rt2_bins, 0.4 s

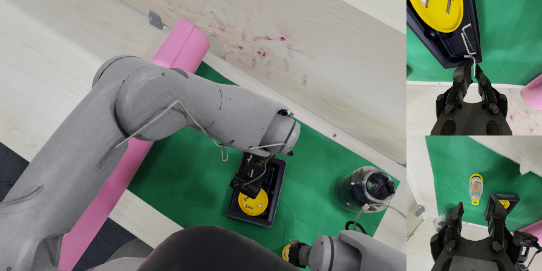R 277 -166 139, 0 0 -100, -38 93 0, 55. L 432 59 72, 2 2 -100, -11 99 1, 3. Camera 175 44 1019, 23 15 -96, 56 -83 0

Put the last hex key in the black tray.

0 128 128 128 128 128 128 137 113 111 115 128 129 163 255
